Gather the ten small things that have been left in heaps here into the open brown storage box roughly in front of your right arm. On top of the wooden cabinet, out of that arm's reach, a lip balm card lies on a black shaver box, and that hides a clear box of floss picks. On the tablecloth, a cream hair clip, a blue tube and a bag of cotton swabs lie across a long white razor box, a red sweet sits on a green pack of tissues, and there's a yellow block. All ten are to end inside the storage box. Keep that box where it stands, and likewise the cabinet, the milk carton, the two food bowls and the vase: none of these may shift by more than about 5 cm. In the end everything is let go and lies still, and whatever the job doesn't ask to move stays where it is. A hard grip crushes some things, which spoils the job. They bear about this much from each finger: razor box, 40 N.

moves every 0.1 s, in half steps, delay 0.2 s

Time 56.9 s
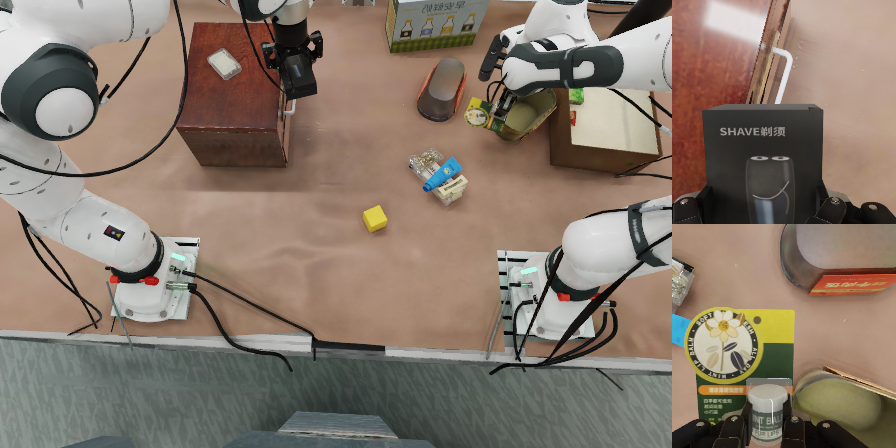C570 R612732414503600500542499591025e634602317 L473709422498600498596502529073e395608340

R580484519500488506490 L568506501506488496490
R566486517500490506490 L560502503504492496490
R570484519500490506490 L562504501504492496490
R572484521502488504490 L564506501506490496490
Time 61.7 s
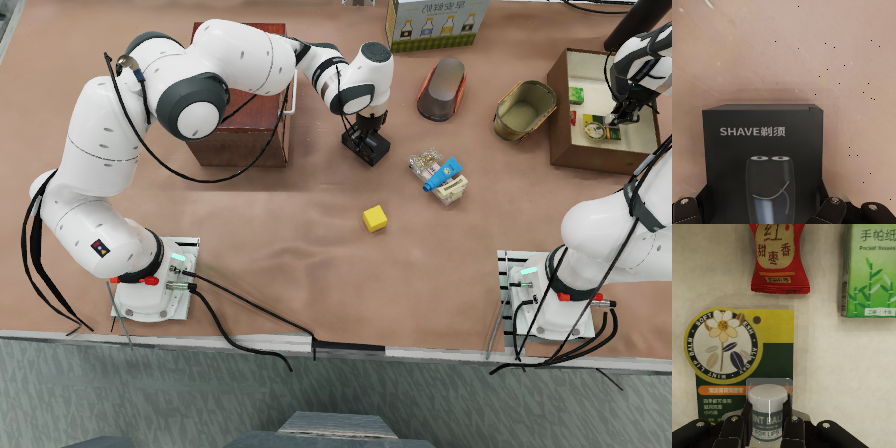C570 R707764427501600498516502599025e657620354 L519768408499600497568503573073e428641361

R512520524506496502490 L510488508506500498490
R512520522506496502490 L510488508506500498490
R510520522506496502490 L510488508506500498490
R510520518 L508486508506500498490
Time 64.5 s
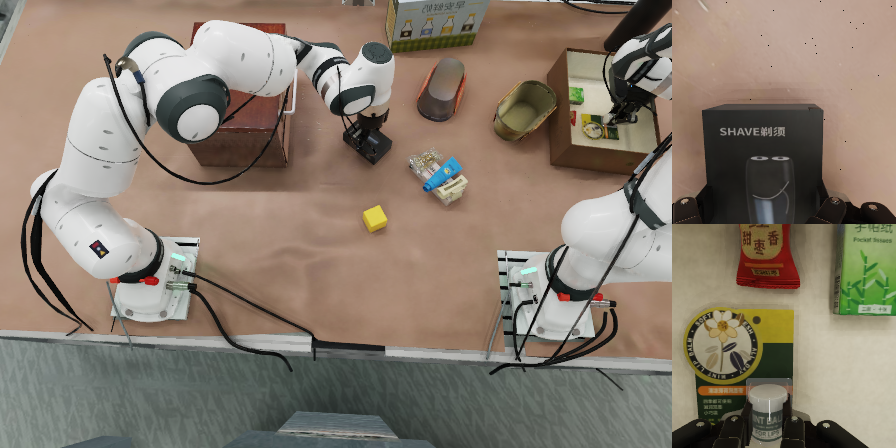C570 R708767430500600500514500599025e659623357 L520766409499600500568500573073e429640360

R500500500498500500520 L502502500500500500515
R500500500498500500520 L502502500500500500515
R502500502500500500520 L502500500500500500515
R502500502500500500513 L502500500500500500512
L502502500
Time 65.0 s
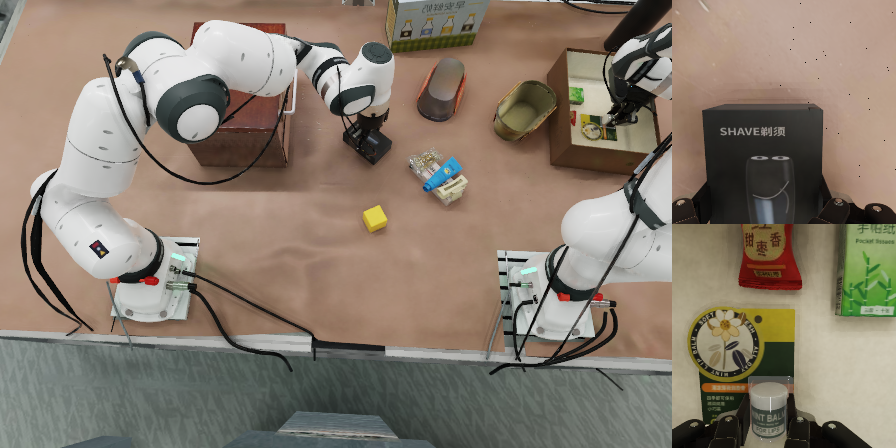C570 R708767429500600500514500599044e659622357 L520766409499600500568500573088e429640359

L500504500
L500506500
L500506500
L502506500
L502506500
L502506500
L502506500
R500468502 L502486500
R498434502500502500500 L502464500
R472396499500506500500 L500434502
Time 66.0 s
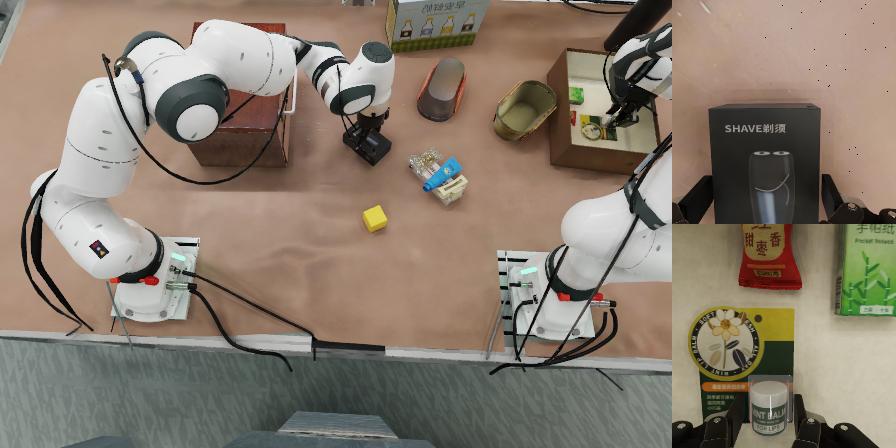C570 R708767430499600500514500599045e659621355 L520765409499600500568500573088e428640359

R446368495500510498500 L496404502
R408370486500514498500 L486384504
R380384476500514496500 L478374506498502498500
R377418466500512496540 L470388505
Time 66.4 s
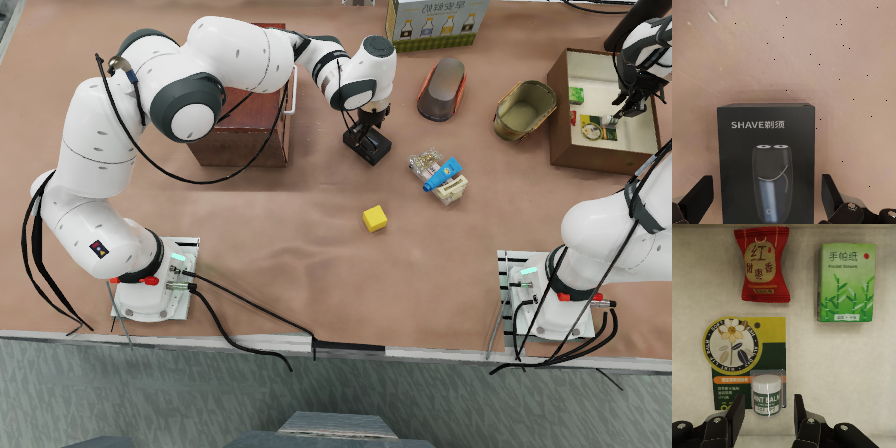C570 R701749432498600500519500598045e654615347 L520755410498600502568500573088e426635357

R387444462498510496540 L464408503494502496500
R403462464498510496540 L460426499494504496500
R433478471498508496530 L468450493492504496500
R436480475500508494517 L468454491492504494500
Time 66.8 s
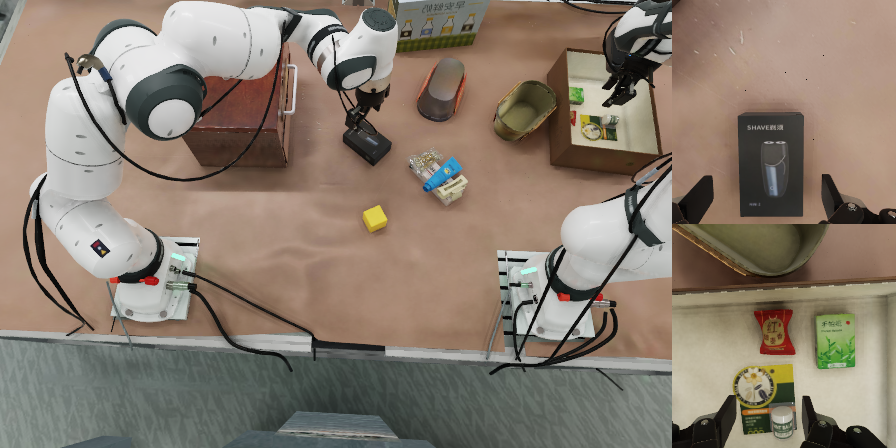C570 R684739430498600500523500597071e648608338 L516742413497600504568499574088e422629355

R430480477500508494505 L466452491490506494500
R418478477500510494500 L462444493490506494500
R430478479500508496500 L466450491492506494500
R426478479500508496500 L464446493492504494500
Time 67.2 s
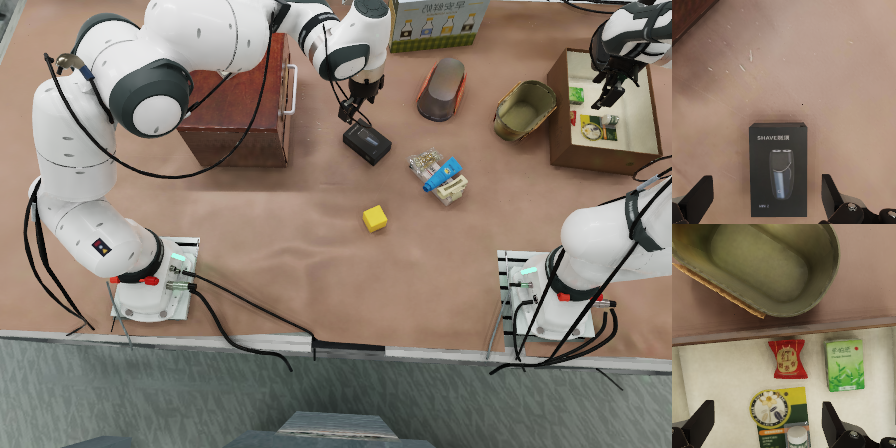C570 R674737428498600500527501596088e645606333 L512736414497600503568500573088e418625353

R426478477500508494500 L460446491492504494500
R418478477500508494500 L456444493492506494500
R432482481502506494500 L464454493492506494500
R430482481502506494500 L460454493492504494500
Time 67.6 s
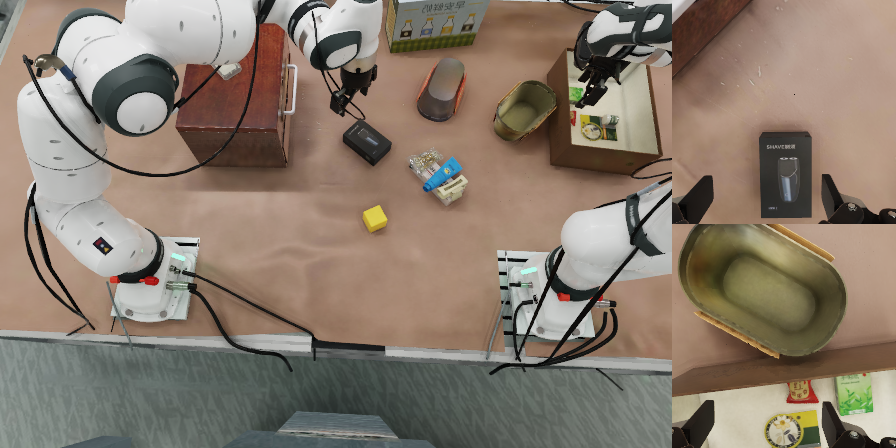C570 R661734426497600499530501595088e642604328 L506729416497600503569500573088e414621351

R428484479502508494500 L458454493492504492500
R420484477500510494500 L454452495492506492500
R434486481502508494500 L460458493492506492500
R432486481502508494500 L456456495492506494500
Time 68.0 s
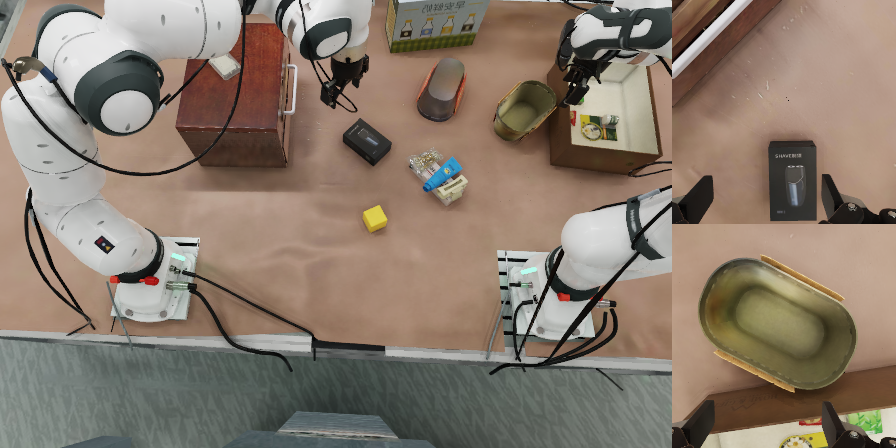C570 R649732425497600499533502594088e640603324 L500724418497600503569500572088e410618349

R430486481502508494500 L456456495492504494500
R422486479502508494500 L452454497492506494500
R436488483502508494500 L462460495494504492500
R432488483502508494500 L458460497494506492500
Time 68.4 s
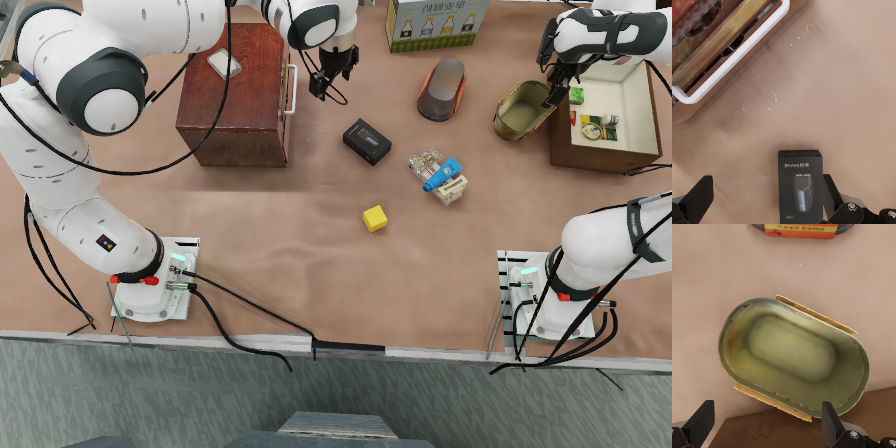C570 R637730423497600499536502593088e638603322 L494719420496600503570501572088e406615347

R430490483502508494500 L454460497494506492500
R422490483502510494500 L448458499494506492500
R436490485502508494500 L456462497494504492500
R432490485502508496500 L454462497494504492500
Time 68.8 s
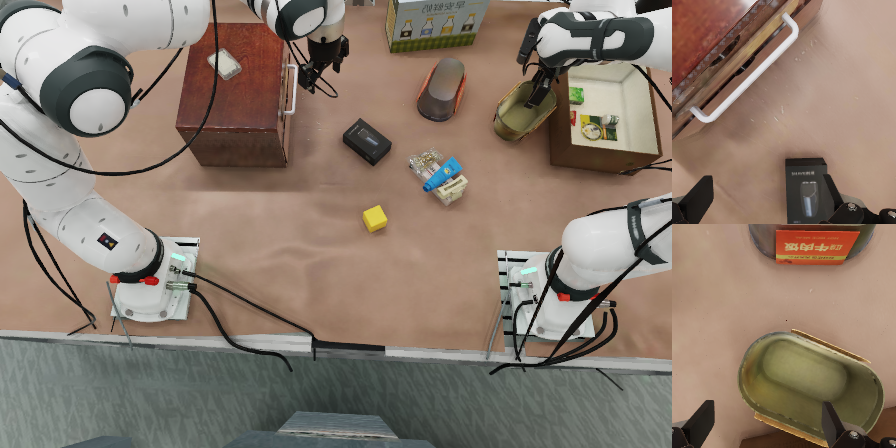C570 R625729422498600499539502592088e636602320 L487714422496600503570501571088e402612344

R430490485502508496500 L454462497494504492500
R420490487502510496500 L450460499494506492500
R432490489502508496500 L458466497494506492500
R426488491504508496500 L456466499494506492500
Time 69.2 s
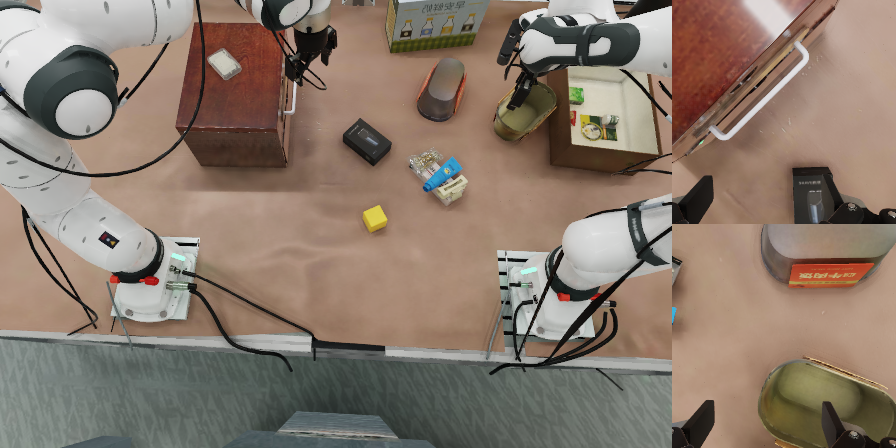C570 R613728420499600499542502591088e635602319 L480710424496600503570501571088e399610342

R424488493504510498500 L454466499494506492500
R414488494502510498500 L450464501494506490500
R430490497502510498500 L460468499494504490500
R424492497502510498500 L458466499494504490500
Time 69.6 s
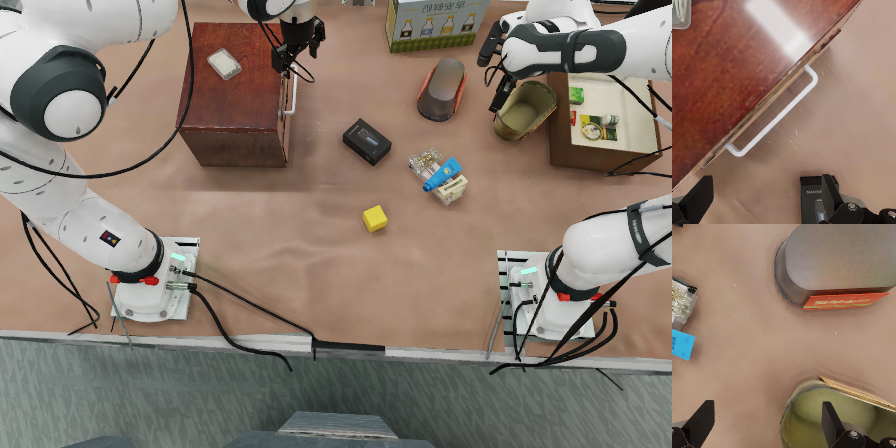C570 R600727417499600499546501589088e633602319 L471705426496600502571501570088e395608339

R420496499502510498500 L456466499494506490500
R410500500500510498500 L452464499494506490500
R422502503500508498500 L460470497496506490500
R418508505500508498500 L458470499496506490500
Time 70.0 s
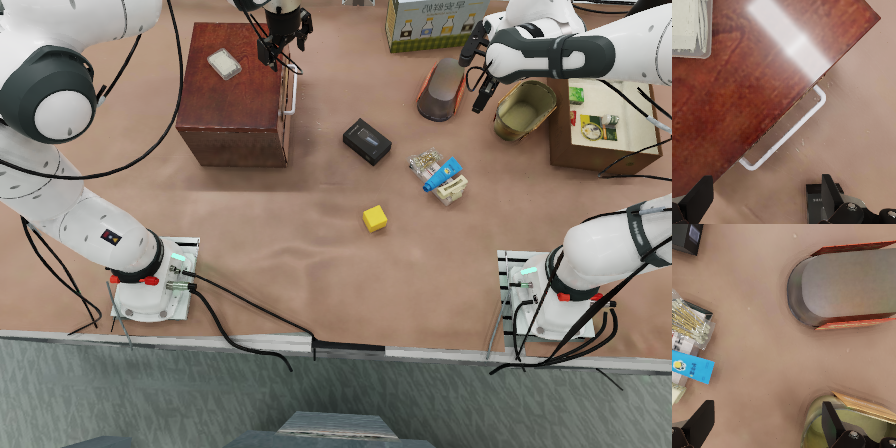C570 R590725415499600500549500587088e631602319 L465702428496600502571502570088e393607337

R416510508500510498500 L456470499496506490500
R406512506500510498500 L452468499496506490500
R422512507500508496500 L460472499496506490500
R418512507500508496500 L460472499496506490500
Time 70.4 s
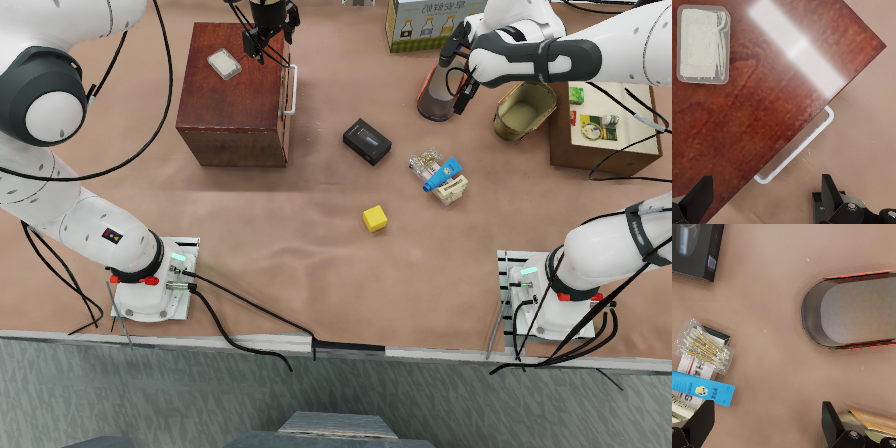C570 R578725414498600500552501586088e629603321 L457699431496600502572502570088e390606335

R416514510500510496500 L458472499496506490500
R408514510502510496500 L452472501494506490500
R422514509502508496500 L462474499496506490500
R418518509502508496500 L460476501496506490500
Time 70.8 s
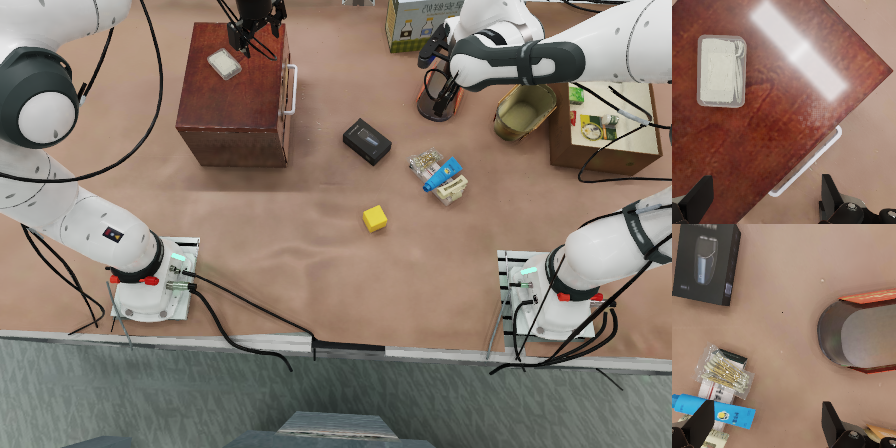C570 R566726412499600499555501584088e626604324 L450696433495600502572502569088e388605333

R414520508500508496500 L458478501496506488500
R406522508500510498500 L452478501496506488500
R420520509502508498500 L462480499496506488500
R416526510502508498500 L460484501496506488500
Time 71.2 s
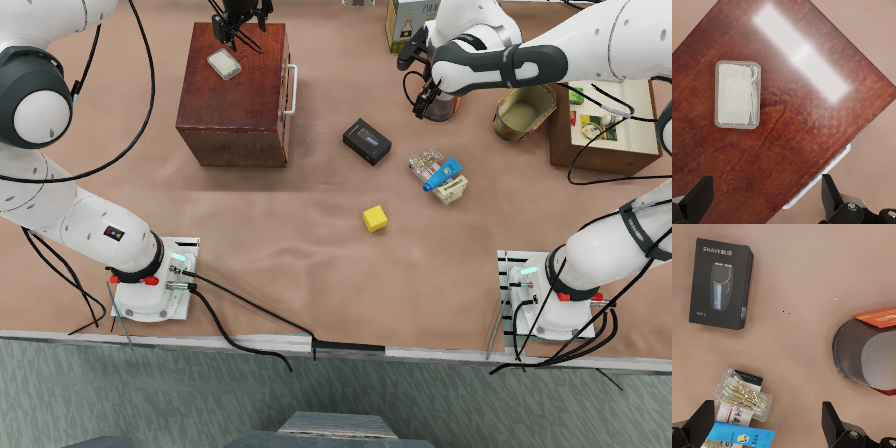C570 R554727411499600499558501582088e623606329 L442694435495600501573503569088e386604332

R414530510502508496500 L458488501496506490500
R404534508502510498500 L454492503498506490500
R418530507502508498500 L464492501498506490500
R418540507502508498500 L464502501498506490500
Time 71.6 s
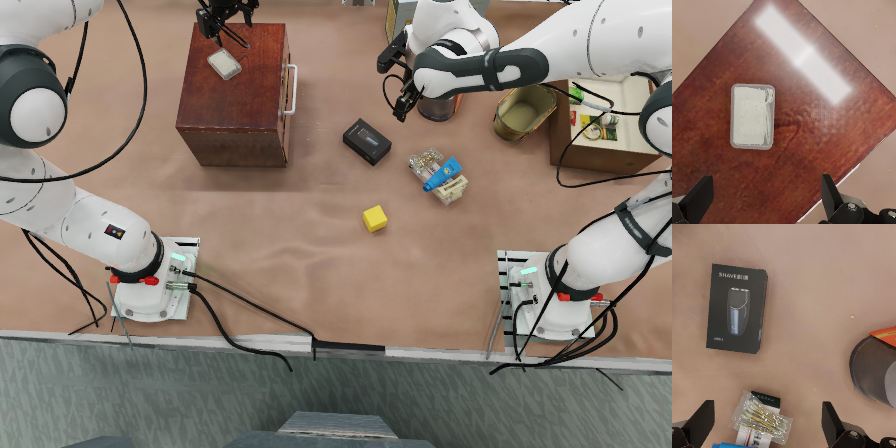C570 R543729410499600500561501580088e619609334 L433693437495600501573503568088e385604331

R418548509502508498500 L464512503498508488500
R414552510502510498500 L462520505500508488500
R422548509502508498500 L470518505500506488500
R436554513502508500500 L484522504502506488500
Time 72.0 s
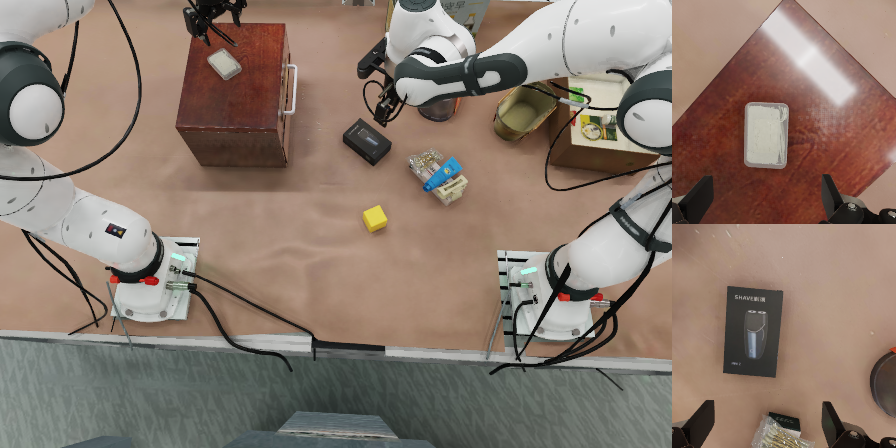C570 R532734408500600499563501577088e614613339 L426695439495600499574504568088e383604331

R452556515502506500500 L498524502502506488500
R464554517504506500500 L506524502502506488500
R470550519504506500500 L510522502502506488500
R472544519506506502500 L510518504502506488500
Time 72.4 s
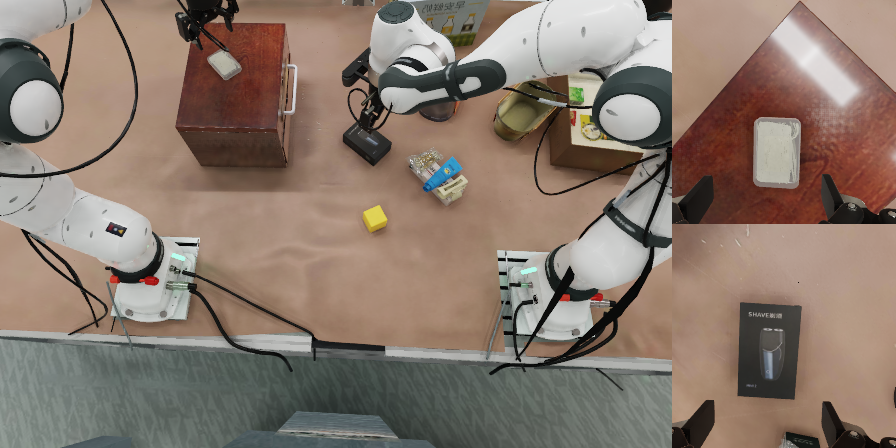C570 R526740407501600498565501576088e609617344 L422699439495600499574505567088e383604331

R472536517506504502500 L508516506502504488500
R474532516506504502500 L508512508502504488500
R476530516506504502500 L510512508502504488500
R476530516506504502500 L510512508502504488500
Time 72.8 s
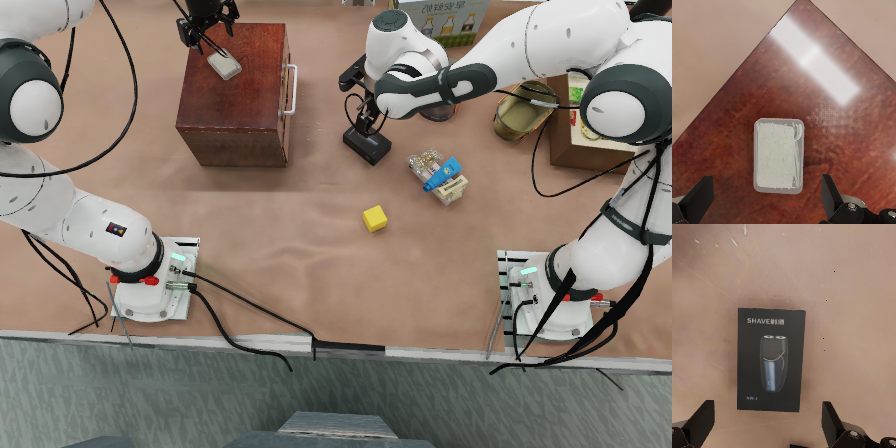C570 R524745407501600497566501575088e607619347 L421702438495600499574505567088e383604331

R476530516506504502500 L510512510502504488500
R478526514506504502500 L512510510502506488500
R478522514506502502500 L512506510502506488500
R480518514506502502500 L514504510502504488500
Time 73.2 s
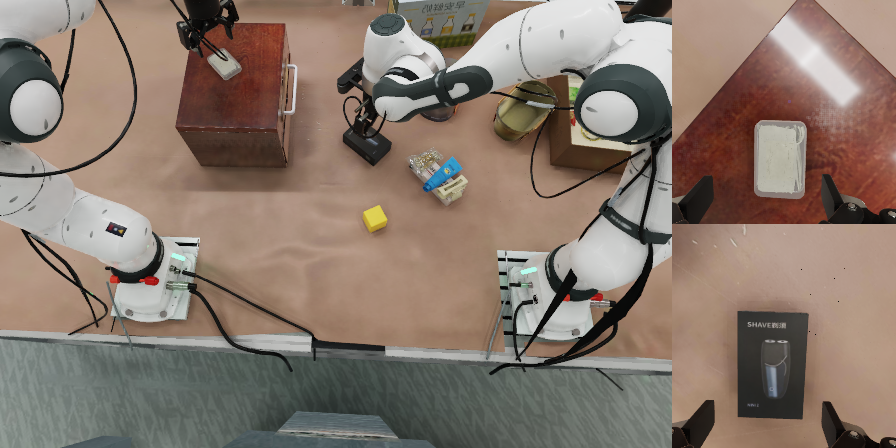C570 R523747407501600498567501574088e606621348 L421704438495600499574504567088e383604332

R482514516506502502500 L514502510502504488500
R484512516506502502500 L514500510502504488500
R484512516506502502500 L514500510502504490500
R484514514506502500500 L510500508502504492500
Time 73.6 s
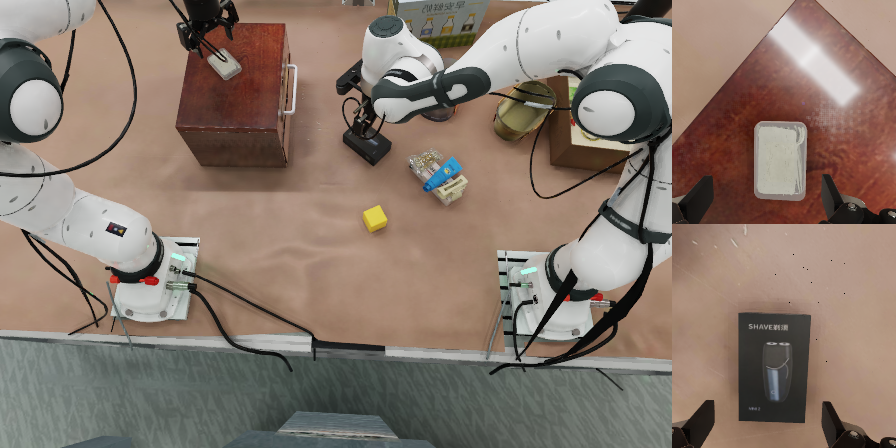C570 R523748407500600498567502574088e606621348 L421704439496600499575503566088e383604332

R486514510 L506502504500502494500
R490510506 L504502502
R494506504
R498500504
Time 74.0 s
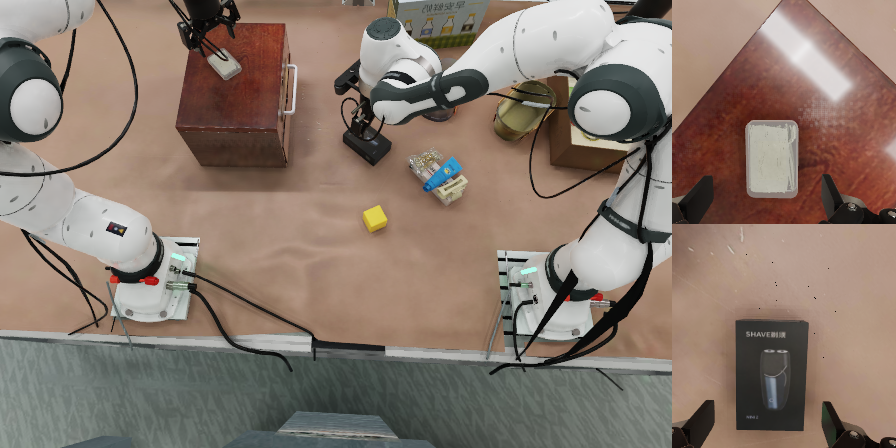C570 R521749409500600500567500574088e605622349 L422704439500600500576500565088e383604332

R502496502
R502496500
R504496498
R504498498
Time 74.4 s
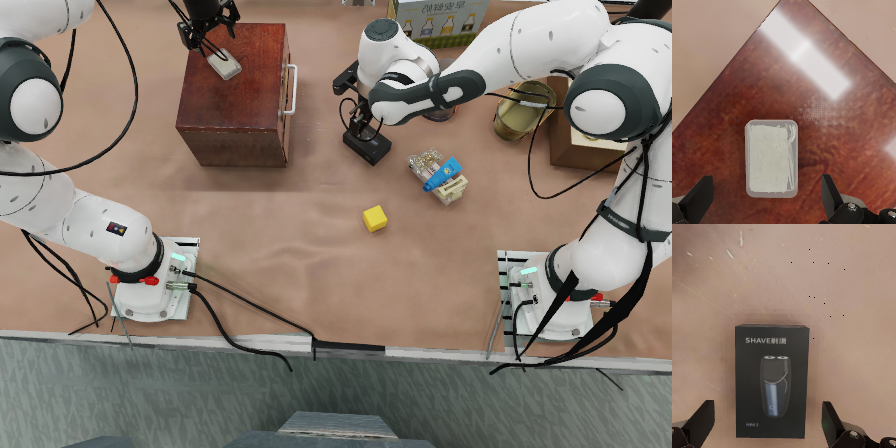C570 R520750410500600500568500574088e604623350 L422704439500600500576500565088e383604332

R504498498
R504498498
R504498498
R504498498
R504498498
R504498498
R504498498
R504498498
R504498498
R504498498
R504498498
R496524502 L502520502
R488550506 L504542502500502500500
R488550504 L502540502
R484562504 L502556496
R480562506 L500558494
R480558510 L500556490
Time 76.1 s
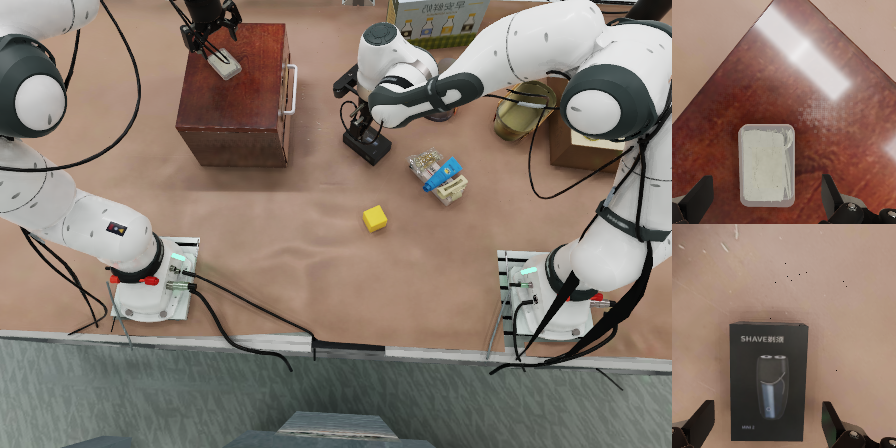C570 R521754409502600500567499574088e603625351 L423709441500600500576500565088e383605334

R480554510 L498544488
R482548510 L498530486
R480544510 L500516488
R480538510 L500510488
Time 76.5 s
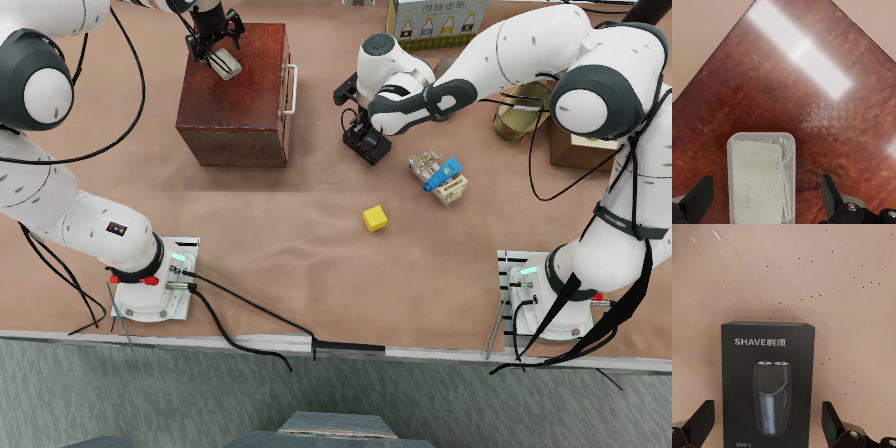C570 R522761409502600500567499574088e602627353 L423717441500600499576500565088e384605337

R480536508 L500508488
R480530510 L500508488
R482528508 L500506488
R484528506 L500506488
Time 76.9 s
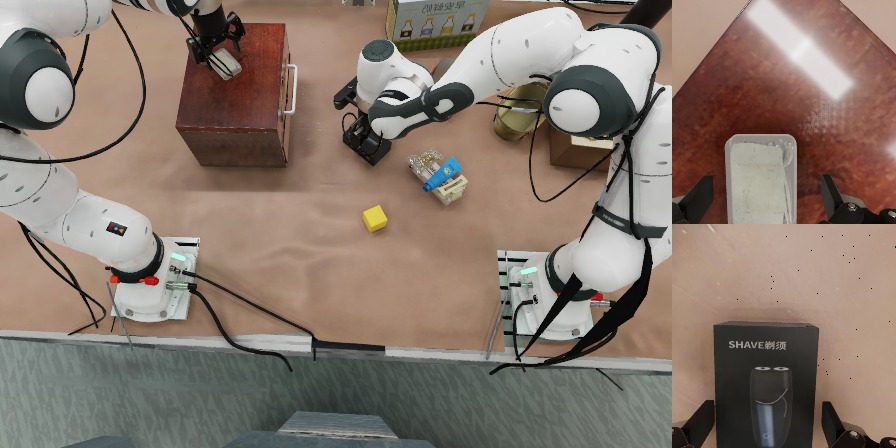C570 R522764409502600500567499574088e601629354 L423718441500600499576500565088e384605337

R486528506 L500504488
R484526506 L500502490
R484522506 L498500492
R484518506 L498496494
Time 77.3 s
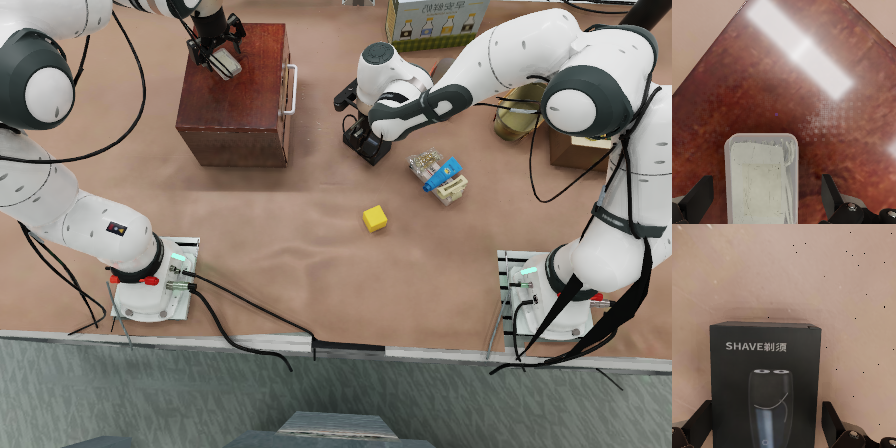C570 R522766409502600500567499574088e600630355 L423719440500600499576501565088e384605337

R484516506 L498494494
R484514506 L498494496
R486514506 L498494496
R490510506 L498494496
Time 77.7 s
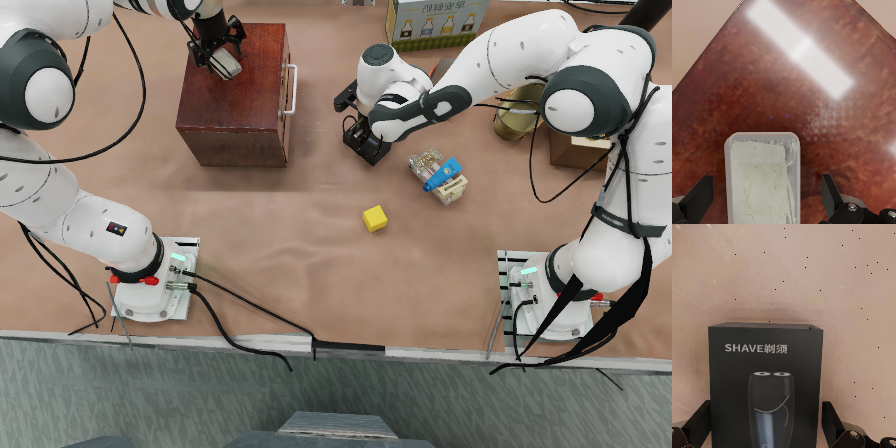C570 R521767409501600500567499574088e600631355 L423719439500600499576500565088e384605337

R492506506 L498496498
R496502504 L500500498
hold
hold
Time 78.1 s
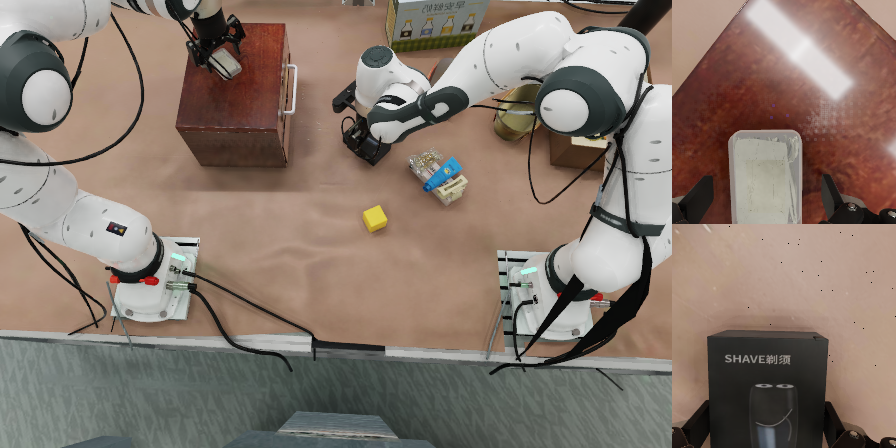C570 R520768410500600500568500574088e599632356 L423718439500600500576500565088e384605336

R502496498
R502498498
R502498498
R504498498
R504498498
R504498498
R504498498
R504498498
R504498498
R504498498
R504498498
R504498498
R504498498
R504498498
R502498498500502500460 L500500502500500500460
R502498498500502500460 L500500502500500500460
